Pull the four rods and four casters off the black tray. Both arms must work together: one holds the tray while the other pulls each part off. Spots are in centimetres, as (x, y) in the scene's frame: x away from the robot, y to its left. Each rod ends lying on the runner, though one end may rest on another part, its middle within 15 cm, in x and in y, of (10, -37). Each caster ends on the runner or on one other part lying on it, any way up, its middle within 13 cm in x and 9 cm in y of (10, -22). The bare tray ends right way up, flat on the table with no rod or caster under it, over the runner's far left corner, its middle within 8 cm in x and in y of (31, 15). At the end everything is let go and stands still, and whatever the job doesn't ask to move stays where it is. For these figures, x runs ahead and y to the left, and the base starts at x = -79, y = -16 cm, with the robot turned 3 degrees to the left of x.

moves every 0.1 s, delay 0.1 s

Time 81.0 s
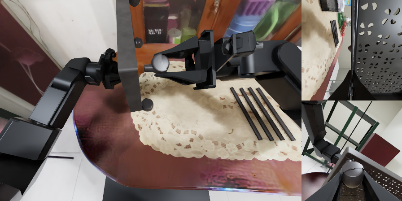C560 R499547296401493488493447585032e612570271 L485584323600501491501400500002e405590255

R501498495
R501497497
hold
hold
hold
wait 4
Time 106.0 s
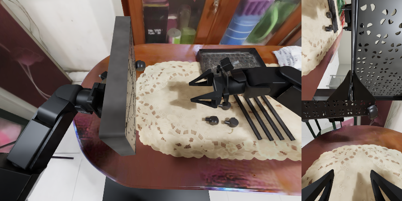C560 R527591314405531504506504600062e625562260 L484584295599502488502400500002e400592232

R455483544502495518500
R455486537502497515500
R454488530502498512500
R456495516500498507500
R457498511500499504500
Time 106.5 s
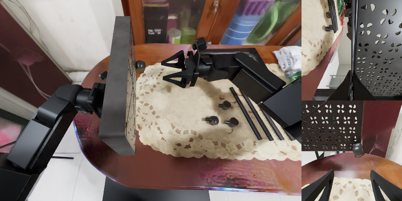C560 R504583327400502496496502600062e604573277 L484584295599502488502400500002e400592232

R469499506
R478500504
R489501503
R495501504
R496500503
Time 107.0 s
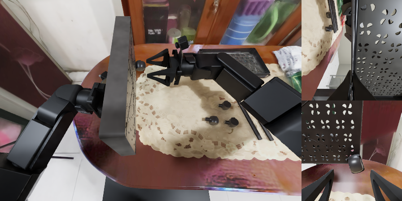C560 R494582328400498495495502600062e595577281 L484584295599502488502400500002e400592232

R496501503
R496500503
R496500503
R496500503
R496500503
R496500503
R497500503
R498501502
hold
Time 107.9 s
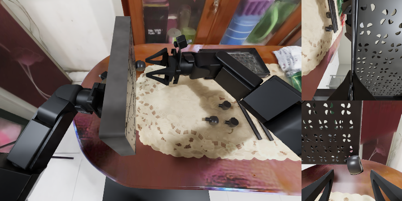C560 R493582329400499495495501600062e595576282 L484584295599502488502400500002e400592232

hold
hold
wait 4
R499499500502500500491
R498499500504500501491
R496497500507500501495
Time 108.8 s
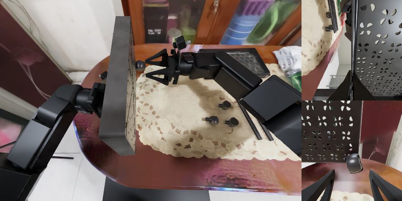C560 R493583329400500495495499600056e594576282 L484584295599502488502400500002e400592232

R494495500510500502500
R493492500513500503500
R491491499515500503500
R490490497514499503500
R491490496513499503500
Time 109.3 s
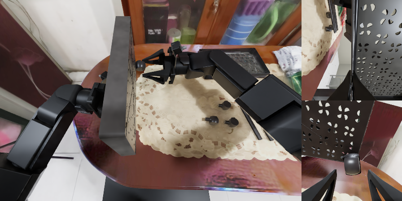C560 R490584331400502495495479598053e592577283 L484584295599502488502400500002e400592232

R494492497509500502500
R497491496505499502500
R498493496503499502500
R499494497
R498494497502499501460
